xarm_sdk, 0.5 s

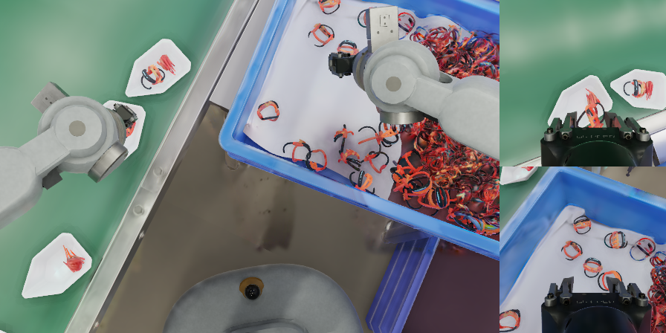R 529 -243 90, 43 -3 -90, -7 -100 1, 53. L 467 184 84, 27 2 -96, 61 -78 16, 44. Camera 205 -6 1055, 16 -3 -99, -16 -99 0
right.set_servo_cartesian([528.6, -243.3, 89.6, 179.6, -25.6, -3.7])
right.set_gripper_position(443)
left.set_servo_cartesian([467.1, 183.6, 83.9, 170.7, -12.8, 40.0])
left.set_gripper_position(367)

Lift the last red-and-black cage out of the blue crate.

right.set_servo_cartesian([534.8, -251.8, 84.1, 179.9, -23.8, -7.1])
right.set_gripper_position(446)
left.set_servo_cartesian([467.0, 195.2, 76.7, 172.1, -12.3, 42.8])
left.set_gripper_position(0)
